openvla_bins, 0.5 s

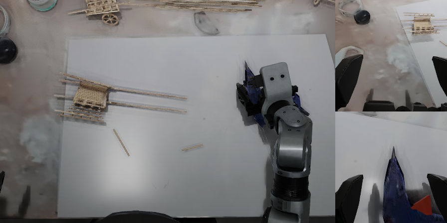R 189 -61 849, -22 -56 80, 97 -23 10, 72. L -320 97 673, 26 -66 70, 95 32 -4, 82. Camera 876, 5 -16 -99

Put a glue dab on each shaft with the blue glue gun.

125 122 142 126 128 130 140 128 128 128 128 128 128 255
